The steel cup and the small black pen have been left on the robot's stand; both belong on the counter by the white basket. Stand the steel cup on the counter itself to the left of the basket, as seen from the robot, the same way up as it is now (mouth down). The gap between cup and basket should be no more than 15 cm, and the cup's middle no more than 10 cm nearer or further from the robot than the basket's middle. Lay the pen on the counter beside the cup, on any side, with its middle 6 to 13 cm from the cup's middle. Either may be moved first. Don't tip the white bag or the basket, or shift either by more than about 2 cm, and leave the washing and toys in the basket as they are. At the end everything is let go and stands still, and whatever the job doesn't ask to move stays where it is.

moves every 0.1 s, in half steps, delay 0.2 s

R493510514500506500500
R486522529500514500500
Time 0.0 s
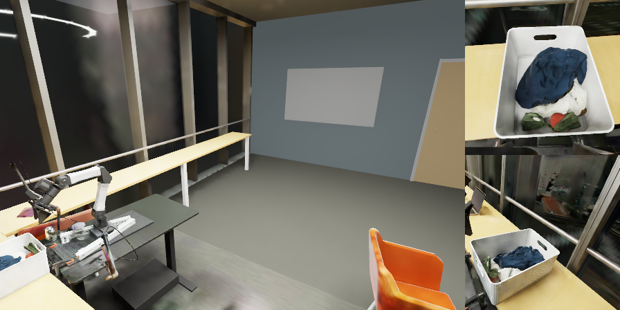C517 R211703558455565439419500559074

R474550561500536500500
R465586592504558495500
R459610611507578492500
R453612615507592492500
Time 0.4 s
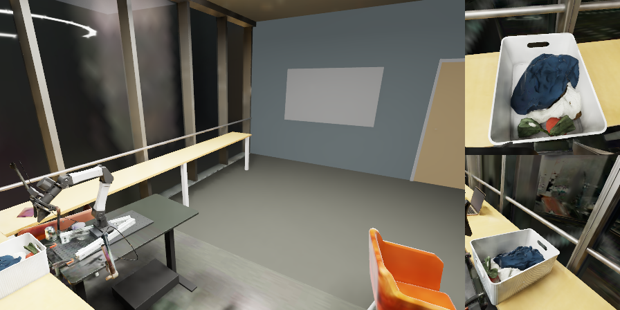C517 R206706566443561445431501572074

R455606616506600494500
R454598617504604495500
R455596620503606497500
R455598622503608497500
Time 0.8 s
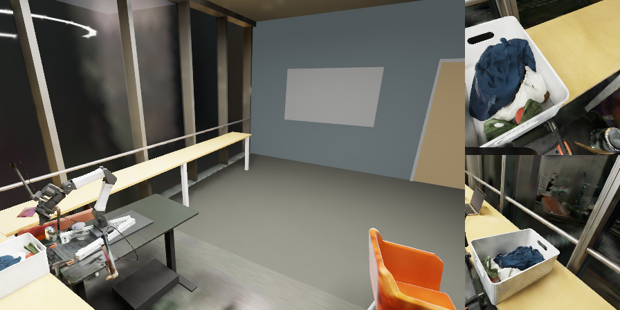C517 R199718581426562476471501596074

R457608623506604496500
R458614623506602496500
R468604609505584498500
R475596595504568499500
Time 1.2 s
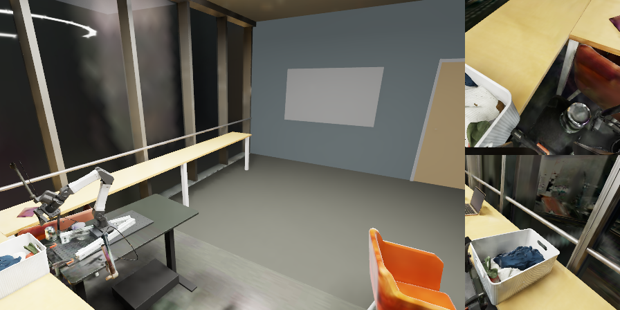C517 R190731598424563516522501598074

R487580567505544498500
R498572548506528494500
R508556531507514492500
R517546525507508492500
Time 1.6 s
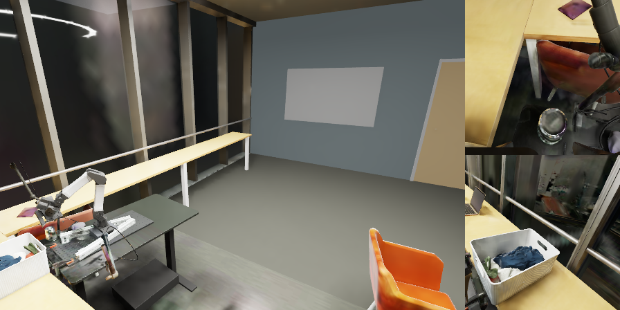C517 R184738605428561533543503590074

R520540522508506490500
R520538522508504490500
R520538522508504490500
R520538522508504490500
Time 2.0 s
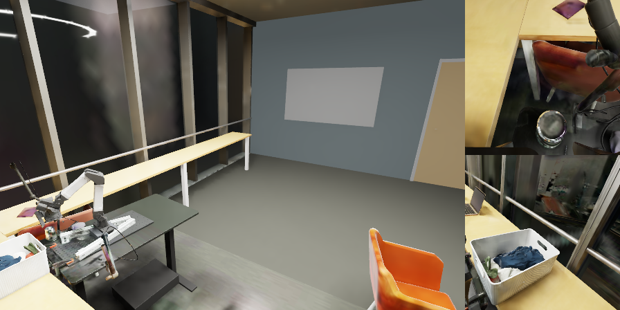C517 R184739606428561533545504589074

R517532517508504490500
R509518510504502495500
R505508504
R503504503
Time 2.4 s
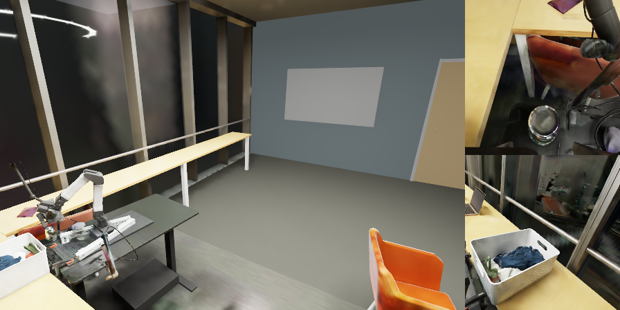C517 R186743608431563537546499589074

hold
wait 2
R495508502
R488518504
R480538510
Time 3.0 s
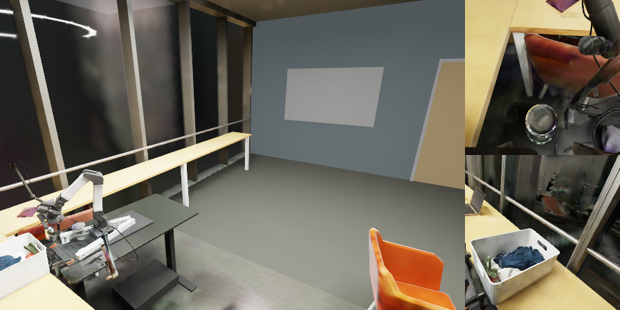C517 R186744608431562537547499589074

R476556515504498495500
R478562515505494493500
R481560512503492491500
R485548507503492491500
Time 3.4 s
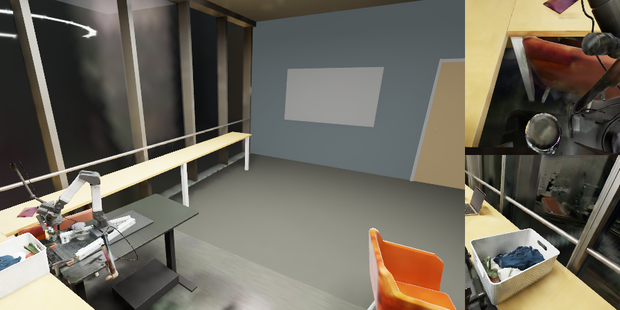C517 R181750611430560539550502587074

R489540502503492491500
R492530499502492494500
R494524498500492494500
R499516497500492494500
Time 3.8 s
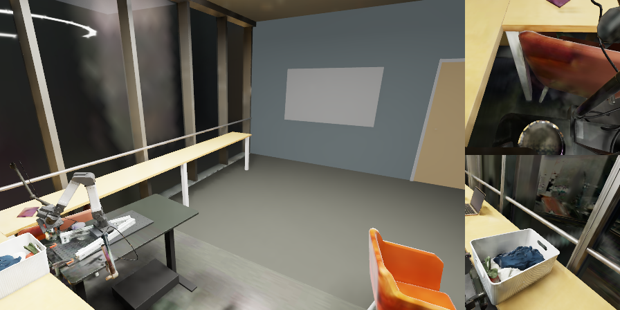C517 R178757613431561539549500587074

R500512494500492494500
R499508491499492496466
R500506494499492496466
R500504494501494496480
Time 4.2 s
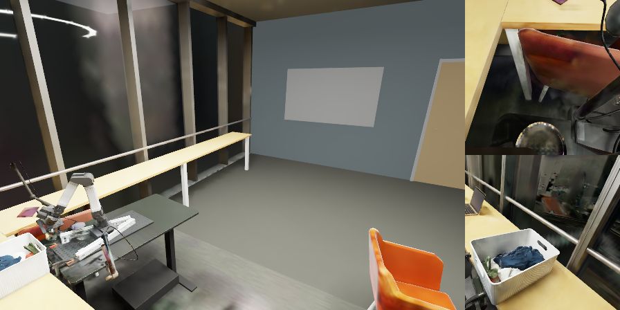C517 R178758613432562539549500587059

R500506494501494496486
R500506494501494498486
R500504494501496498486
R503506497
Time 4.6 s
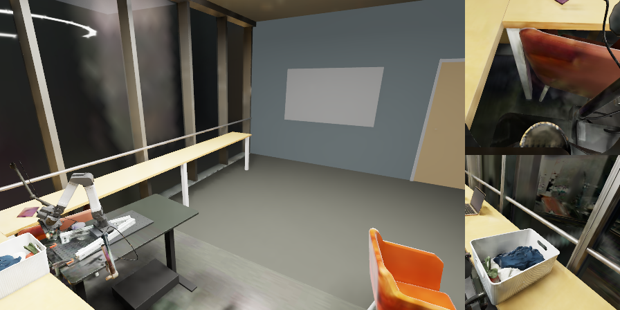C517 R177758613431562538548499588054

R503504497
R503504497
R503504497
R503504499
R503504499
R503504499
R503504499
R502504501
R502504501
R502504501
R504492499
R505478498
R511452493501498498490
R511424487
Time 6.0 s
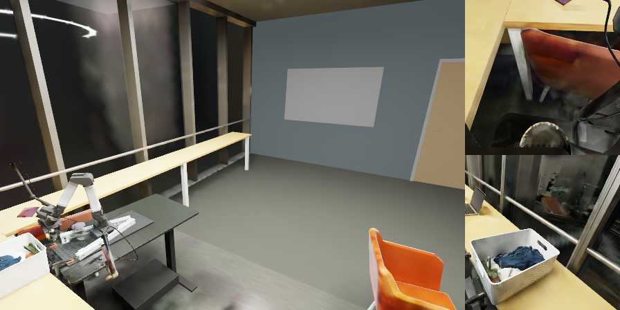C517 R179758613433563538547497588054

R509386475497490508490
R493348461491484520490
R494330440487480531490
R512334419485474531490
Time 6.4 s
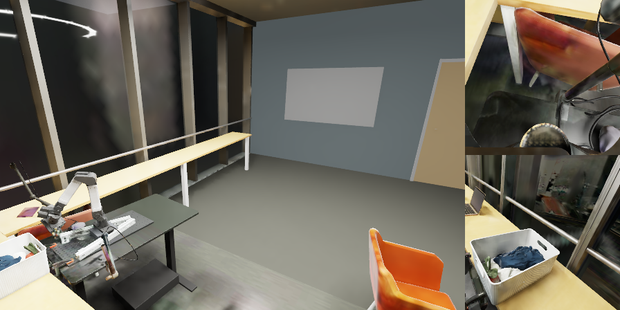C517 R187753614440570538542488590054

R549378398487468525490
R572414392488466523490
R582430389484466526490
R588438395482468526490
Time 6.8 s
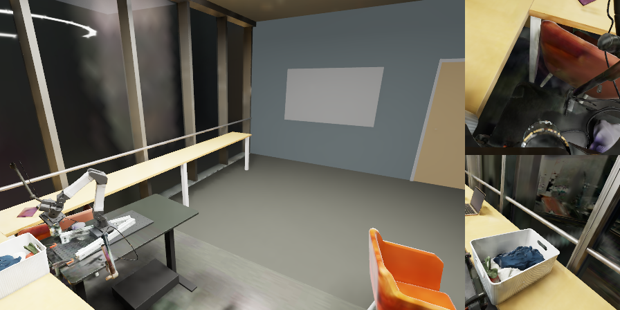C517 R200739596431570518516490598054

R594450402483470524490
R595456404484470522490
R597458401480468520490
R594454396478466520490
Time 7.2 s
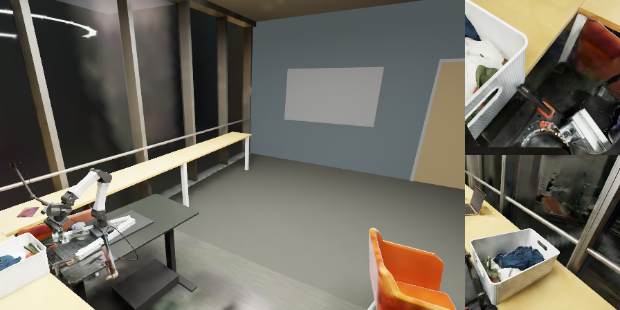C517 R219738581429570500490490599054

R590454383477466517490
R587450369473464516490
R573446348470462513490
R563446335471460511490
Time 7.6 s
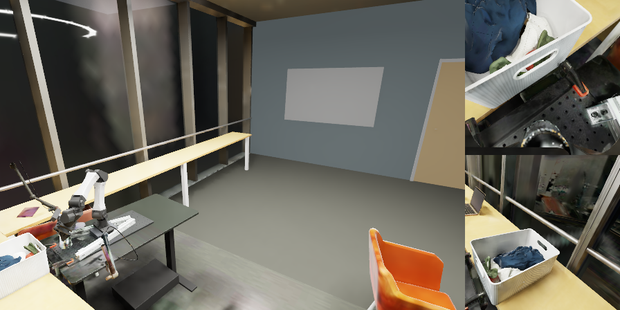C517 R238740567431570480462489592054

R538452327478458509490
R522460323484454509490
R493466323488452509490
R472468327490452509490
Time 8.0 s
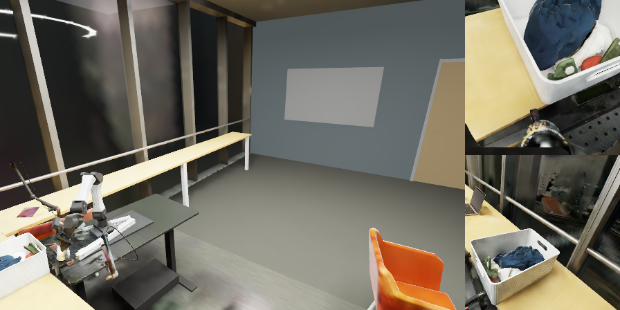C517 R248742541439567458442498581054

R448468331490454509490
R437466331490454509490
R439468336488458509490
R444470340485462507490
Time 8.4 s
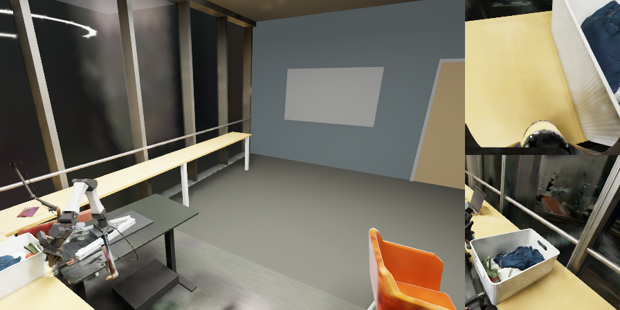C517 R242748513453569445423497563054

R456484366483472507490
R465498388483480507490
R476504424485490507490
R480506442483496507490
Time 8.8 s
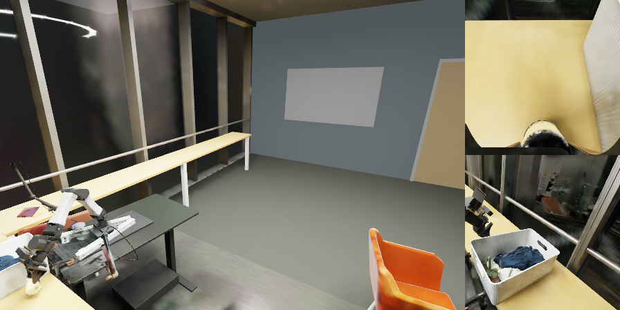C517 R236758497462570439414498551054

R482490455483500507490
R485500469488502504490
R486502480490504503490
R488508485493506502490
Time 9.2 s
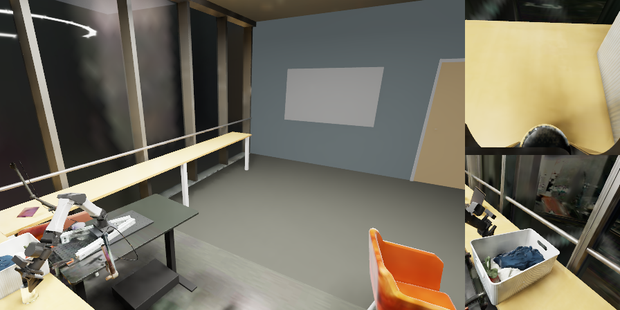C517 R235761492462565434413498549054

R489508490496506501490
R491506495
R491506495
R491506495
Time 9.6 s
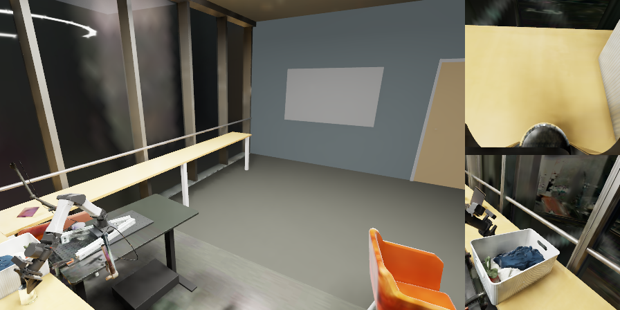C517 R235761491462564433413499548054

R491506497
R491506495
R492506497
R492506497
R492506497498506499520
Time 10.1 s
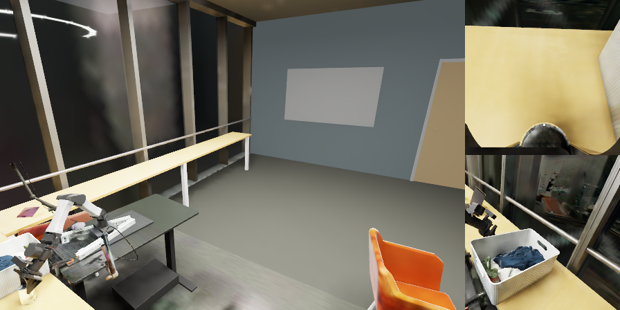C517 R235761491462564433413499549054

R492506497498506499520
R492504497498506499516
R492484493496504501500
R498458499493504502500
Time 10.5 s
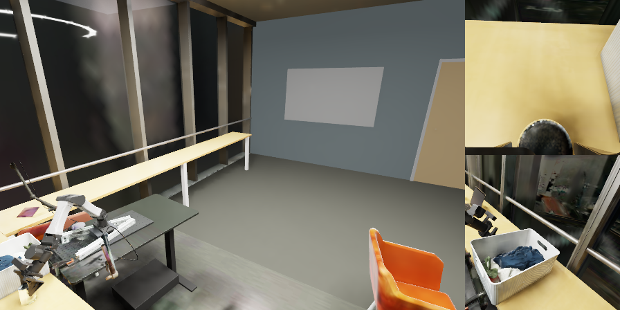C517 R235766492462566435413498549074

R505450510493502502500
R520430535493502502500
R534408559492502504500
R555394583501518498500
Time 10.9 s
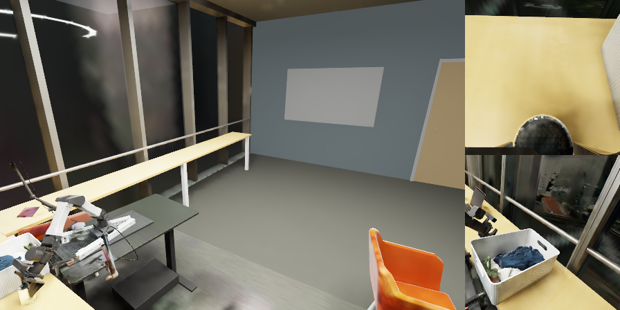C517 R235766494462567436413499550074

R582394597509532493500
R600420606515550482460
R605444611515566476460
R599458603511580468469
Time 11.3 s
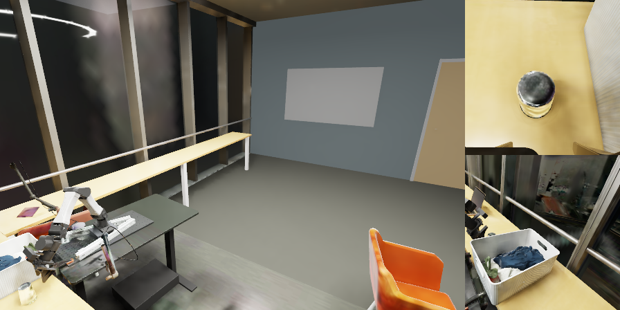C517 R247755514460578452419494558059

R598450582502588465491
R603442562491592459506
R611446558487594453500
R622454569485592446500
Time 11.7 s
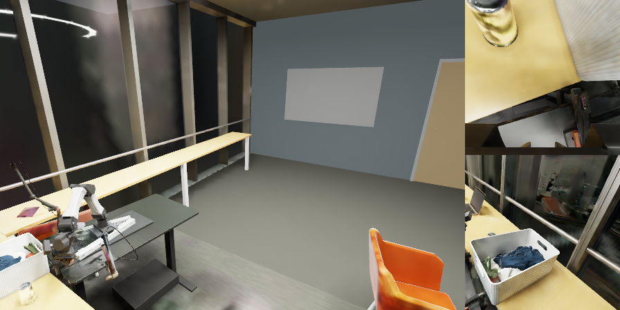C517 R262756539459590490446484582028

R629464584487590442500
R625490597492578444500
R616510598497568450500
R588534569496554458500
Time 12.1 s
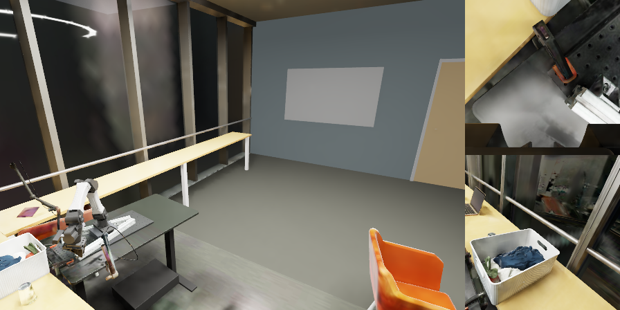C517 R279752553480598501484496599027

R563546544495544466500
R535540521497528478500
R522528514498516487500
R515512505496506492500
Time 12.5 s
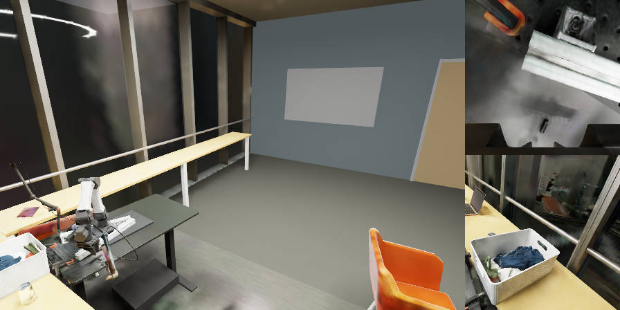C517 R288761562496600503508498600027

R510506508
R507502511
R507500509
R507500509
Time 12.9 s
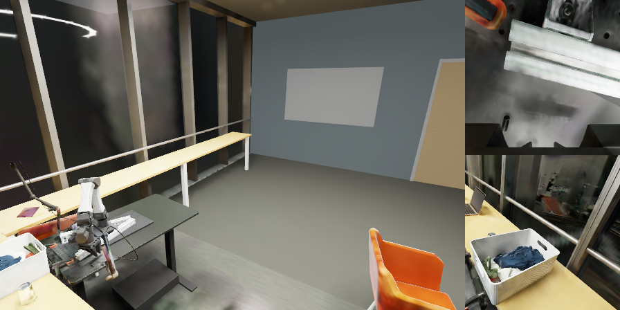C517 R290763561499600501511499599027

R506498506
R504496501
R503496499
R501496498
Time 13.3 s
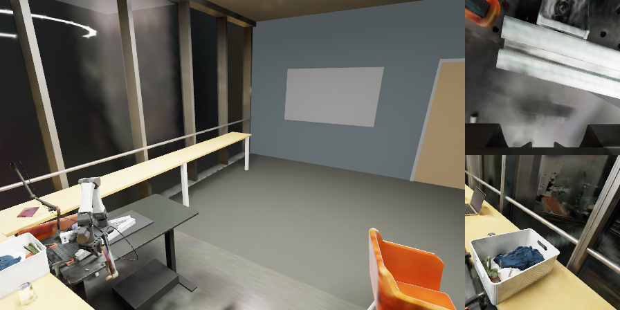C517 R290764563499600502511498599027

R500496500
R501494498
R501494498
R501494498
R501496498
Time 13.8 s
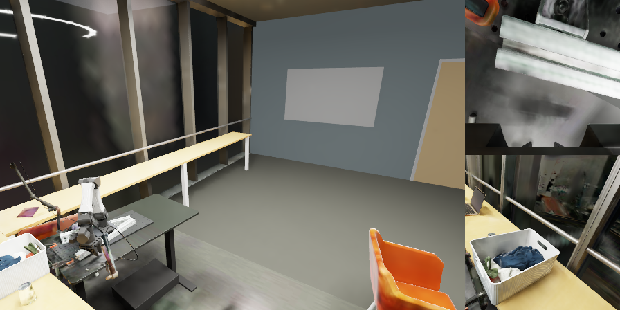C517 R290763563499600502511498599027

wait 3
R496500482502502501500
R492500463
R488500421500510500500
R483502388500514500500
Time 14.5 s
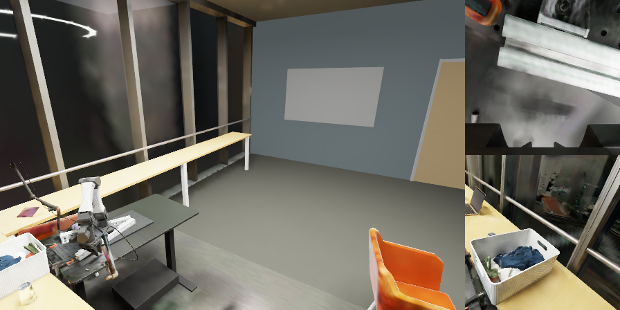C517 R291763562500600501511499599027

R478504384500516500500
R478506395500514500500
R480508425502510501500
R484510443504508501500
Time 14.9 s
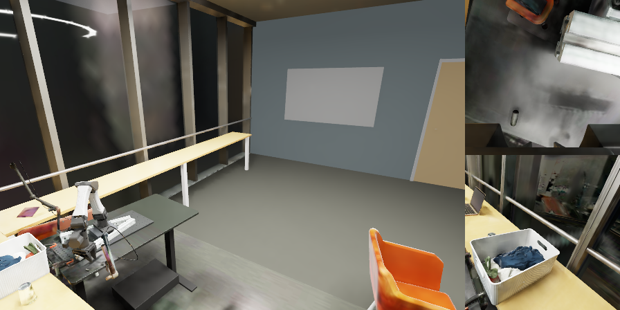C517 R289762543500600499518501598027

R489510466504504501500
R491510478
R490510486
R489512488
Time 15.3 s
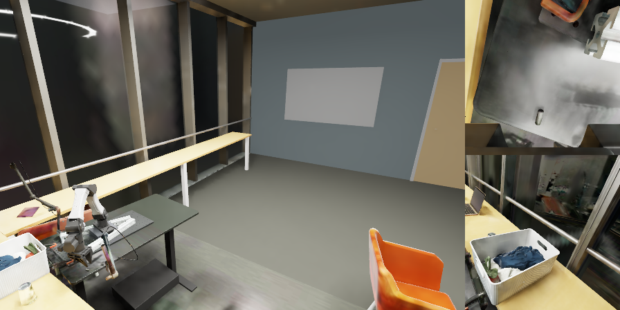C517 R288762539500600499519501598027

R489512488
R489512488
R491508490
R496504494
R497500497
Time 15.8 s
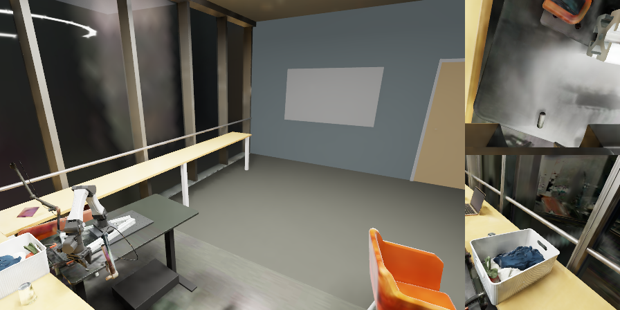C517 R287763538500600501520499598027

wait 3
R495512502500502500500
R492522504500504500500
R491532507502506501500
R493540514504506501500
